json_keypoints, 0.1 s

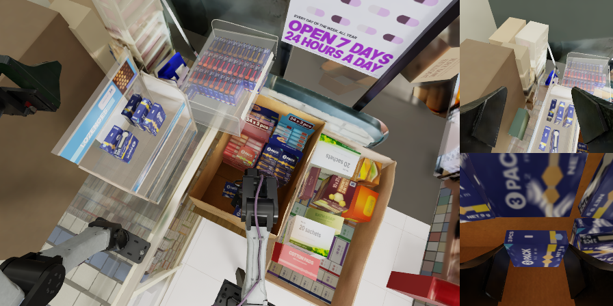R 291 -93 47, -3 1 -100, -3 -100 0, 68. L 256 315 875, 94 33 -8, 34 -94 0, 87. Camera 159 -87 1228, 27 13 -95, 43 -90 0
{"right": {"points": [293.9, -93.4, 166.6, 292.1, -49.0, 46.8, 289.8, -136.5, 46.4]}, "left": {"points": [143.2, 274.6, 884.7, 273.8, 264.4, 875.1, 237.9, 365.1, 874.9]}}

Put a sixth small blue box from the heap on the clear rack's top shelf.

{"right": {"points": [302.8, -89.8, 226.5, 298.3, -48.1, 106.5, 296.4, -131.8, 106.8]}, "left": {"points": [143.1, 274.7, 884.5, 273.7, 264.3, 875.1, 237.9, 365.2, 875.0]}}
